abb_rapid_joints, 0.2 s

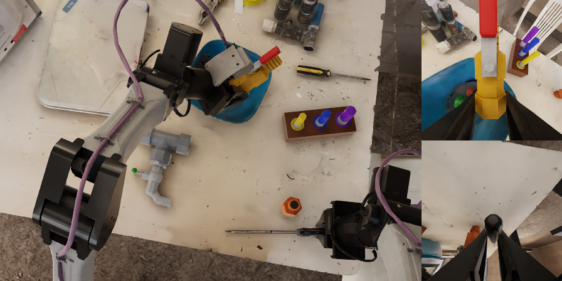R joints -6 91 46 -49 -21 77, 228 -193 46, -3 36 -93, -99 -12 -1, 16. L joints -13 124 86 -18 38 27, 477 16 87, 29 -70 -65, -82 -53 21, 40. Camera 142 12 990, 23 4 -97, 17 -99 0
T_ROB_R: MoveAbsJ [-5.9,91.4,45.7,-48.6,-20.9,76.6], vmax, fine, tool0;
T_ROB_R: g_MoveTo 15.6;
T_ROB_L: MoveAbsJ [-12.9,124.1,85.9,-18.0,38.2,26.7], vmax, fine, tool0;
T_ROB_L: g_MoveTo 40.0;

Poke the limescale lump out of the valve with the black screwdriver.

T_ROB_R: MoveAbsJ [-5.5,95.8,42.6,-41.9,-22.7,78.5], vmax, fine, tool0;
T_ROB_R: g_MoveTo 0.0;
T_ROB_L: MoveAbsJ [-13.9,122.0,86.9,-21.1,35.2,14.4], vmax, fine, tool0;
T_ROB_L: g_MoveTo 0.0;
